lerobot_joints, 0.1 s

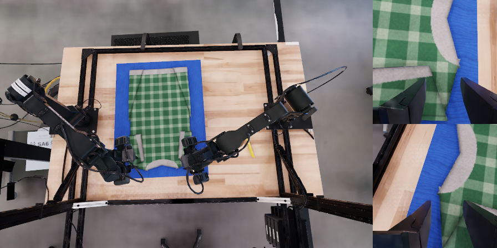R joints 29 109 78 -20 8 10, -218 -15 121, -17 60 -78, 96 27 0, 29. L joints -45 85 56 -35 -18 -48, -208 183 124, -9 -51 -86, -99 -8 14, 31. Camera -273 -29 1014, 24 0 -97, -2 -100 -1
{"right_j1.pos": 29.4, "right_j2.pos": 109.4, "right_j3.pos": 77.5, "right_j4.pos": -19.7, "right_j5.pos": 8.0, "right_j6.pos": 10.5, "right_grip.pos": 37, "left_j1.pos": -44.7, "left_j2.pos": 85.0, "left_j3.pos": 56.2, "left_j4.pos": -35.1, "left_j5.pos": -17.7, "left_j6.pos": -47.9, "left_grip.pos": 39}

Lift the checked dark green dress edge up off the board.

{"right_j1.pos": 29.1, "right_j2.pos": 109.6, "right_j3.pos": 77.7, "right_j4.pos": -20.0, "right_j5.pos": 7.3, "right_j6.pos": 9.0, "right_grip.pos": 37, "left_j1.pos": -49.0, "left_j2.pos": 84.6, "left_j3.pos": 51.6, "left_j4.pos": -26.5, "left_j5.pos": -23.2, "left_j6.pos": -34.5, "left_grip.pos": 38}
